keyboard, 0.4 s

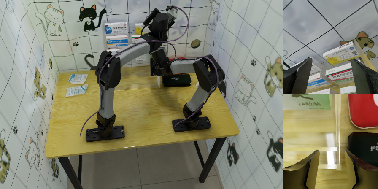R 95 965 1045, -12 60 79, 99 6 10, 48. L 63 668 1111, -5 -1 100, 81 59 4, 72. Camera 1069, 0 74 67, 100 0 0

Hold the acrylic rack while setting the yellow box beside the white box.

R> d2 r23 s26 L> d1 r3 s9 x1
